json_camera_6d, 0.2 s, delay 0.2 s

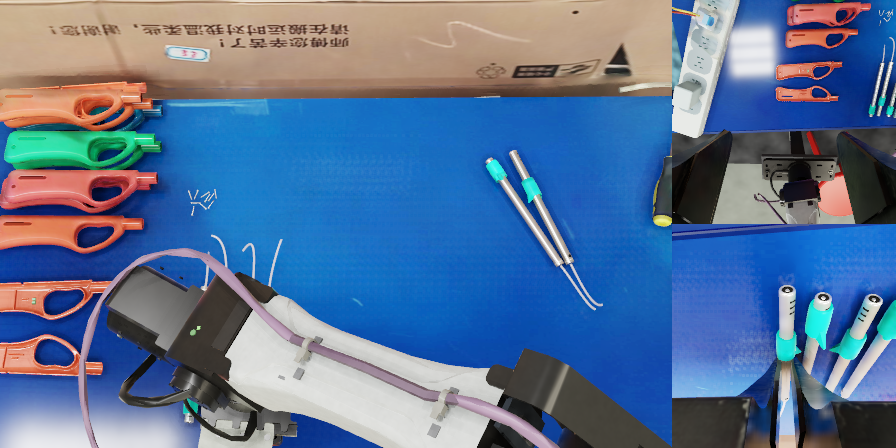R -70 128 812, 0 35 94, -100 -6 2, 8. L -354 -40 552, 2 -11 99, 100 4 -1, 87. Camera 817, 0 -36 -93
{"right": {"position": [-0.070, 0.128, 0.812], "rotation": [-0.064, 0.935, -0.348, -0.998, -0.059, 0.025], "gripper": 0.008}, "left": {"position": [-0.354, -0.040, 0.552], "rotation": [0.035, -0.993, -0.110, 0.999, 0.037, -0.012], "gripper": 0.087}}

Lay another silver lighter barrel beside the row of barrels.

{"right": {"position": [-0.069, 0.127, 0.812], "rotation": [-0.064, 0.935, -0.349, -0.998, -0.059, 0.026], "gripper": 0.023}, "left": {"position": [-0.354, -0.040, 0.552], "rotation": [0.036, -0.993, -0.110, 0.999, 0.037, -0.013], "gripper": 0.087}}
